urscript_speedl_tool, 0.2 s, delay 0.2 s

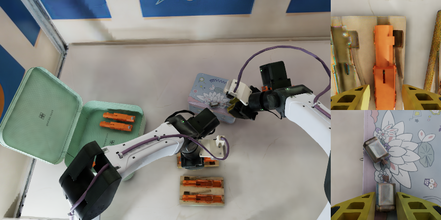R 147 766 398, -59 75 30, 39 -5 92, 19. L 22 817 239, 18 98 -1, 2 -1 -100, 32. Camera 856, -8 89 46, 100 10 0

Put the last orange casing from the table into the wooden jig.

speedl(in_tool([0.000, 0.000, 0.000, 0.00, 0.00, 0.00]), a=5) # right
rq_move(222) # right
speedl(in_tool([0.000, 0.000, 0.000, 0.00, 0.00, 0.00]), a=5) # left
rq_move(165) # left
